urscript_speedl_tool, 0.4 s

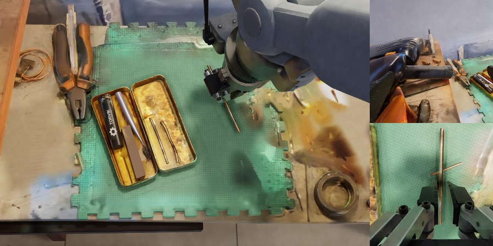R 101 693 310, -5 99 12, 92 0 39, 14. L -225 485 117, 9 27 96, 99 2 -10, 100. Camera 705, 6 93 36, 100 -6 0

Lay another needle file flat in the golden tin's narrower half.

speedl(in_tool([-0.001, -0.001, 0.001, 0.00, 0.00, 0.00]), a=5) # right
rq_move(255) # right
speedl(in_tool([0.000, 0.000, 0.000, 0.00, 0.00, 0.00]), a=5) # left
rq_move(0) # left
